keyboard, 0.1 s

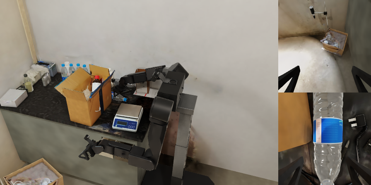R -188 1235 1784, -41 91 6, 47 15 87, 80. L -371 1277 1161, -84 52 16, 28 16 95, 99. Base. Camera 1301, 0 56 83, 100 0 0

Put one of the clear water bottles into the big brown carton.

R> a2 f6 w2 z2
